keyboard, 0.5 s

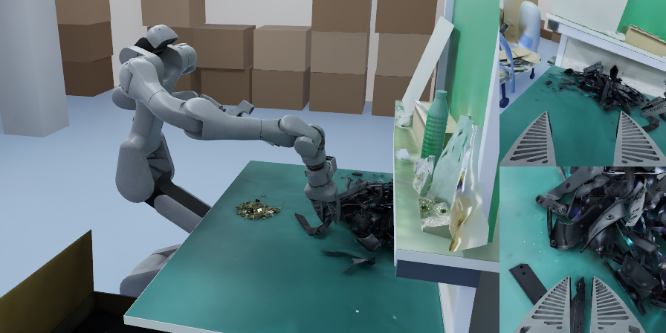R 264 776 1621, 26 91 32, 85 -6 -52, 37. L 103 655 2062, 86 37 -35, -23 -33 -92, 119. Camera 812, 0 34 94, 100 0 0

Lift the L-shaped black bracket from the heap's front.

R> d2 f10 w3
